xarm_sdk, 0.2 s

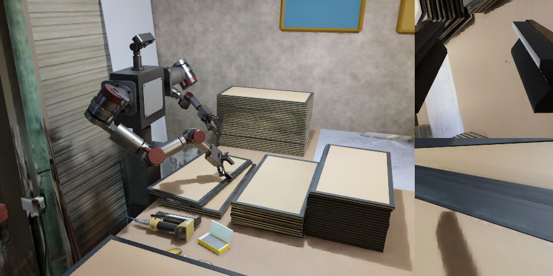R 448 65 81, 51 49 -71, 15 -86 -49, 83. L 242 436 174, 75 -46 -48, -43 21 -88, 39. Camera 935 -1678 932, -32 88 -34, 94 34 0
right.set_servo_cartesian([448.4, 64.9, 80.8, -145.7, -30.6, -9.6])
right.set_gripper_position(850)
left.set_servo_cartesian([242.5, 436.5, 174.2, -118.7, -2.1, -120.2])
left.set_gripper_position(400)

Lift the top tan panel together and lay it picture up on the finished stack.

right.set_servo_cartesian([434.0, 67.5, 79.9, -145.9, -30.0, -9.4])
left.set_servo_cartesian([233.4, 433.8, 168.4, -118.1, -2.4, -121.8])
left.set_gripper_position(387)
